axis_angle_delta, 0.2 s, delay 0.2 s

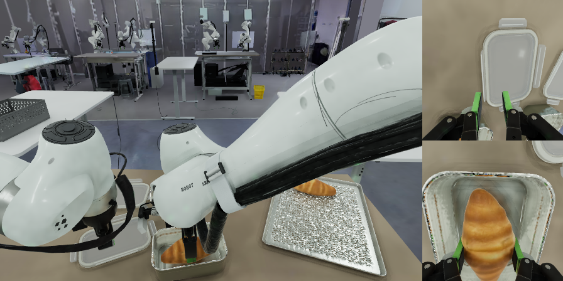R 368 19 43, 0 -1 -100, 98 18 0, 63. L 347 214 110, 30 14 -95, 85 41 32, 28. Camera -80 -44 573, 90 1 -44, 1 -100 -1

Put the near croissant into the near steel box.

right position: -0.1 0.0 -1.5; rotation: 0.55 -0.62 -0.55 0.2; gripper: 2.3
left position: 0.0 0.0 0.0; rotation: -0.22 0.38 -0.90 0.1; gripper: 2.9
